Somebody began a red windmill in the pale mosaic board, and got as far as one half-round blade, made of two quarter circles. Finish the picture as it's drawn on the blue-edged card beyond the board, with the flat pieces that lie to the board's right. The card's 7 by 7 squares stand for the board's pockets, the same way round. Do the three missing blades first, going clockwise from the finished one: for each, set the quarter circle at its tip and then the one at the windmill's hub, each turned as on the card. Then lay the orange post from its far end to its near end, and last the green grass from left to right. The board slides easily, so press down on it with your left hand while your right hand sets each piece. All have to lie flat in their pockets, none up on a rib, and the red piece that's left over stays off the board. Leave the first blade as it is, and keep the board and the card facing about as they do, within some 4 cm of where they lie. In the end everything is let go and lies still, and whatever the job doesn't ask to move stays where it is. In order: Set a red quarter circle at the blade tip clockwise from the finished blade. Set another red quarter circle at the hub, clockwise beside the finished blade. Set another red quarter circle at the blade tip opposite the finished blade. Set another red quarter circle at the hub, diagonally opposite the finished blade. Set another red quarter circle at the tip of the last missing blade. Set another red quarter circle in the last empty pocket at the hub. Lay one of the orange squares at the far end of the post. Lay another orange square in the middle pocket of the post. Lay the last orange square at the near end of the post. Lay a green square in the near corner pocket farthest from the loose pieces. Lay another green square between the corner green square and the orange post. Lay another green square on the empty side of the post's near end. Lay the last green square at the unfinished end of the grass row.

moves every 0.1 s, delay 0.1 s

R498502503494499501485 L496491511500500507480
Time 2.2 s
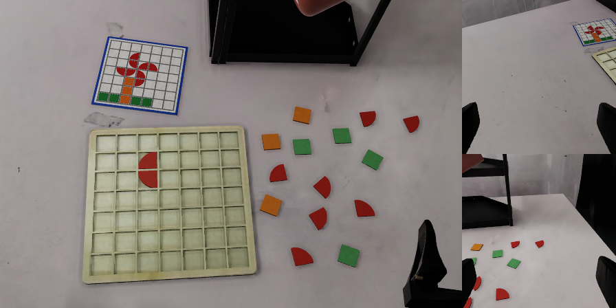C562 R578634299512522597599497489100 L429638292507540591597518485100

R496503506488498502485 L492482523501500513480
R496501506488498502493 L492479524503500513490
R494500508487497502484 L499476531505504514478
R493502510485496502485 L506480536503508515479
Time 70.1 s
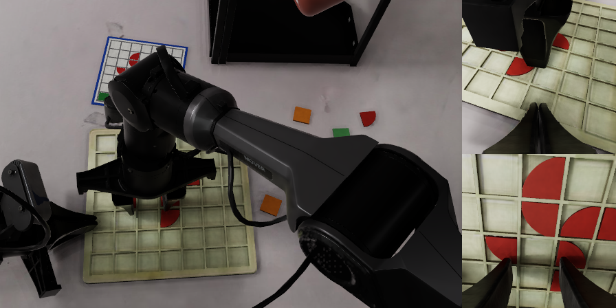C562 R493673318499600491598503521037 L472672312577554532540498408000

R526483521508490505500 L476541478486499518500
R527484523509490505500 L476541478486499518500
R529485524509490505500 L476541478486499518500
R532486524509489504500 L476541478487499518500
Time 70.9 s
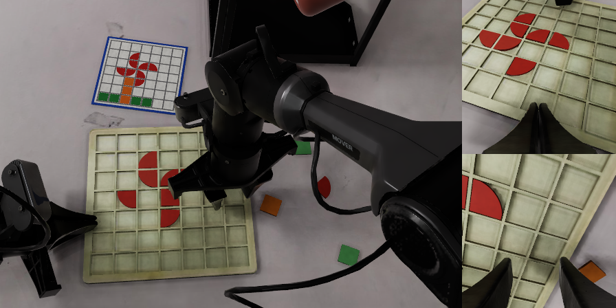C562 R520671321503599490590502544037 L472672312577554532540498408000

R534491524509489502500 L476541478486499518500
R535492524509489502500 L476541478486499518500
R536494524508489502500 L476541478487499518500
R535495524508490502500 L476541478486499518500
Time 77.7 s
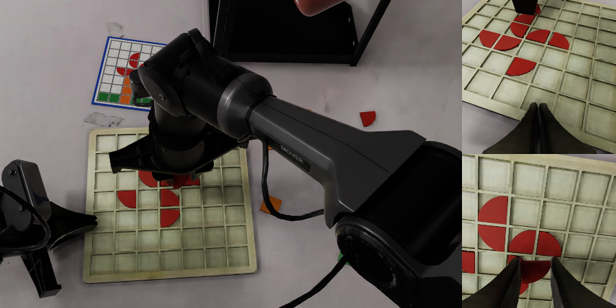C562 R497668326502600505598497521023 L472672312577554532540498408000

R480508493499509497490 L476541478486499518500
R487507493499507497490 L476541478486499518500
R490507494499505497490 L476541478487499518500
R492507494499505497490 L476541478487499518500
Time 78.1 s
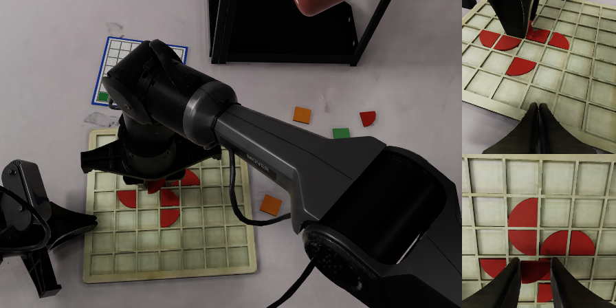C562 R491669325503600505599496512023 L472672312577554532540498408000

R493507495499504497490 L476541478487499518500
R495506494499503497490 L476541478486499518500
R499507494499501497490 L476541478486499518500
R501509495498500497490 L476541478486499518500
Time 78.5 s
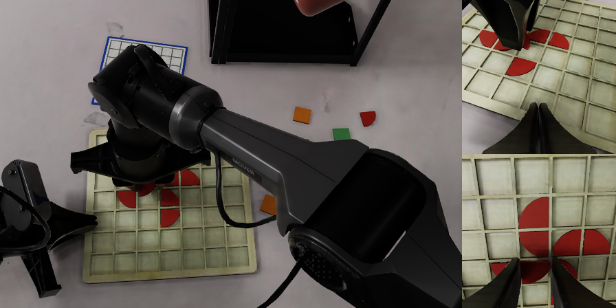C562 R488671324504600505600495508023 L472672312577554532540498408000

R503510495498500496490 L476541478486499518500
R503511495498500496490 L476541478487499518500
R502507495498500497490 L476541478486499518500
R502504495 L476541478486499518500
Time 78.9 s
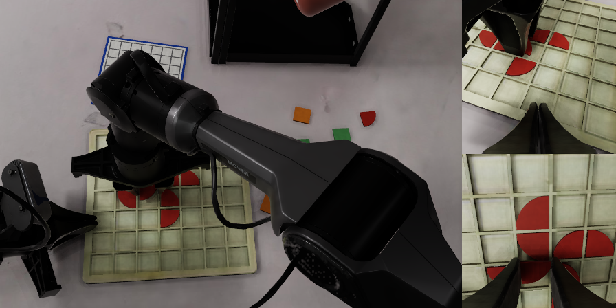C562 R489673324506600504599494508023 L472672312577554532540498408000

R502502496 L476541478486499518500
R501502496 L476541478486499518500
R501502496 L476541478486499518500
R501502496 L476541478487499518500
R501502496 L476541478487499518500
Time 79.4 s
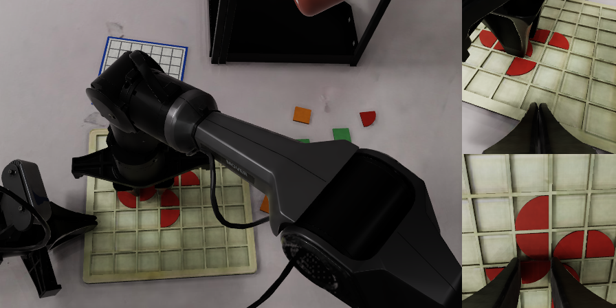C562 R489674324507600503599493508023 L472672312577554532540498408000

R501502497 L476541478486499518500
L476541478486499518500
L476541478487499518500
L476541478486499518500
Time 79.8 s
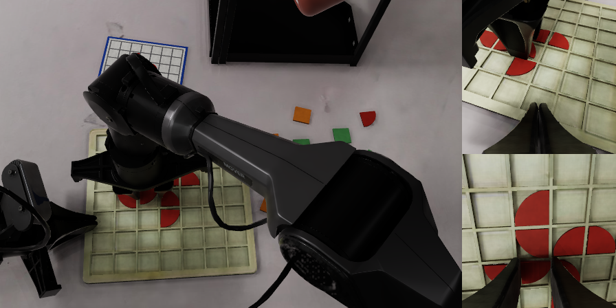C562 R489674323508600503599492508023 L472672312577554532540498408000

L476541478486499518500
R499502500 L476541478486499518500
R498503499501500500490 L476541478486499518500
R495502497501500501490 L476541478487499518500
R493501496 L476541478486499518500
R494501496 L476541478486499518500
R493501494500500503490 L476541478487499518500
R490502493499500503490 L476541478486499518500
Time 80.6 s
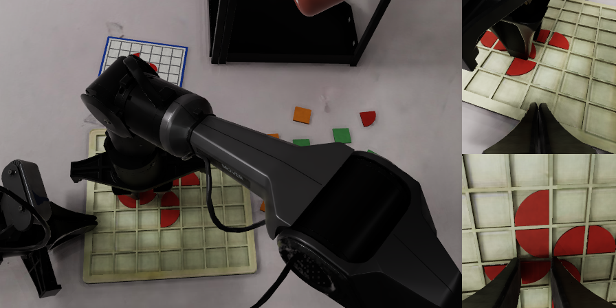C562 R489674323508600504599491508023 L472672312577554532540498408000

R492502493498500503490 L476541478486499518500
R492502491498500503490 L476541478487499518500
R492502490497500503490 L476541478486499518500
R492502489497500503490 L476541478486499518500
R492502489497500503490 L476541478486499518500
R492502490497500503490 L476541478487499518500
R492502490497500503490 L476541478486499518500
R492502490497500503490 L476541478486499518500
R492502490497500503490 L476541478486499518500
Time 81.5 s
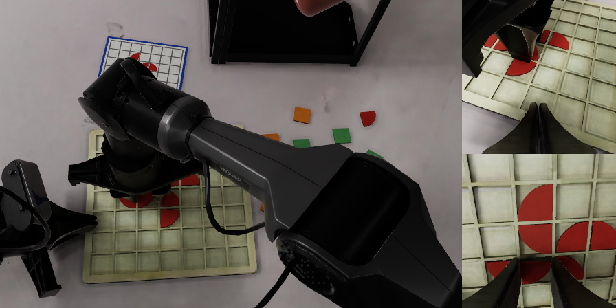C562 R489674322508600503599492508023 L472672312577554532540498408000

R493502491498500502490 L476541478486499518500
R493502492 L476541478487499518500
R493502492 L476541478486499518500
R497500497499500501516 L476541478486499518500
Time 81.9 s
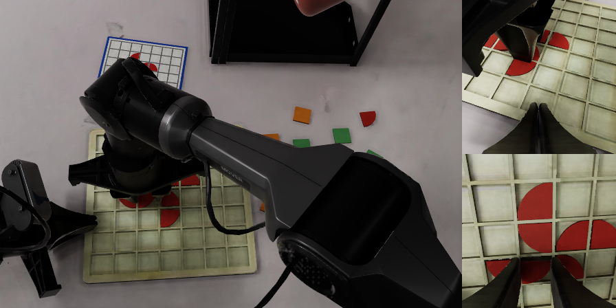C562 R489674322508600503599492508023 L472672312577554532540498408000

R501499502500500500516 L476541478486499518500
R501499501500500500510 L476541478486499518500
R502498504 L476541478486499518500
R502494504 L476541478487499518500
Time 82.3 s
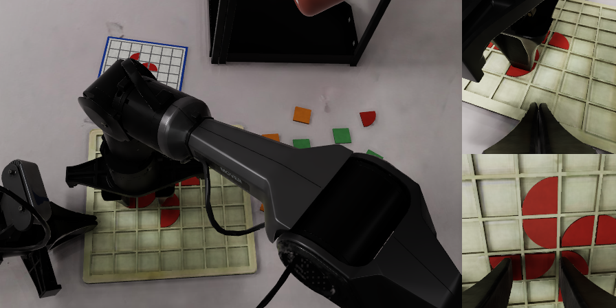C562 R488674321507600502599493508037 L472672312577554532540498408000

R502489504 L476541478487499518500
R506487505502506501500 L476541478486499518500
R510486507503511503500 L476541478486499518500
R514486509504516504500 L482529486491499513500
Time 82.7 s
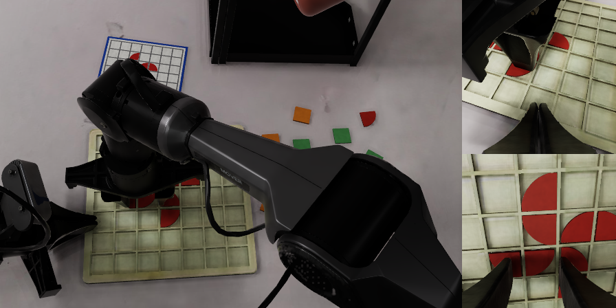C562 R488673319507600501600493504037 L472672312577554532540498408000

R518487514505518505500 L488518494495499508500
R517488517505517505500 L492512497497498506500
R521489519505518505500 L495500501499498503500
R525489521505521506500 L499488504501499500500
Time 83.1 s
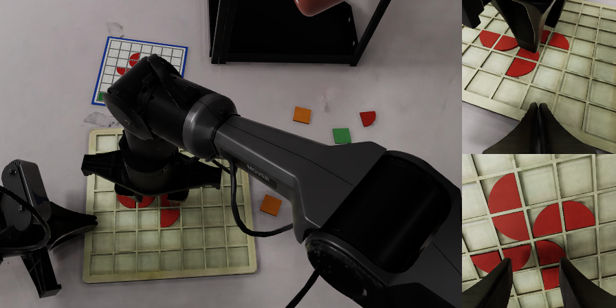C562 R493671321504600502599496486037 L472672312577554532540498408000

R529489523505523506500 L498485518
R530490524505523506500 L498484530
R521491520504516505500 L497489526
R518492519504514504500 L496493529
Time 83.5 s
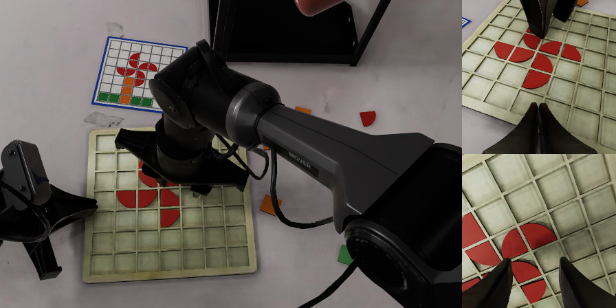C562 R501670325500600503593501463037 L472668319578554532540497408000

R518492518504514504500 L496495534
R520492519504516504500 L496495541
R525492521503519505500 L495500538
R528492523503521505500 L495506533
